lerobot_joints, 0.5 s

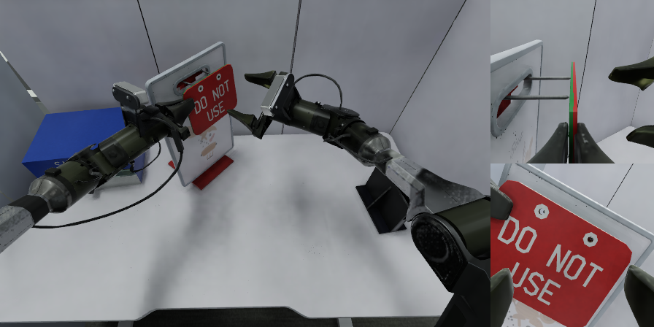R joints 20 111 -88 -74 -44 37, 469 8 342, 49 87 -2, 77 -42 48, 79. L joints -9 87 -60 54 -37 -55, 439 117 344, 78 -63 -2, -62 -77 13, 5. Camera -11 -10 699, 63 2 -78, 1 -100 -2
{"right_j1.pos": 19.6, "right_j2.pos": 110.8, "right_j3.pos": -88.4, "right_j4.pos": -73.9, "right_j5.pos": -44.2, "right_j6.pos": 37.4, "right_grip.pos": 79, "left_j1.pos": -9.2, "left_j2.pos": 87.3, "left_j3.pos": -59.5, "left_j4.pos": 54.0, "left_j5.pos": -36.8, "left_j6.pos": -54.6, "left_grip.pos": 5}

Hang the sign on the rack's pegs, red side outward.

{"right_j1.pos": 19.6, "right_j2.pos": 110.8, "right_j3.pos": -88.4, "right_j4.pos": -73.9, "right_j5.pos": -44.2, "right_j6.pos": 37.4, "right_grip.pos": 80, "left_j1.pos": -7.0, "left_j2.pos": 88.9, "left_j3.pos": -60.7, "left_j4.pos": 56.2, "left_j5.pos": -39.5, "left_j6.pos": -56.4, "left_grip.pos": 0}
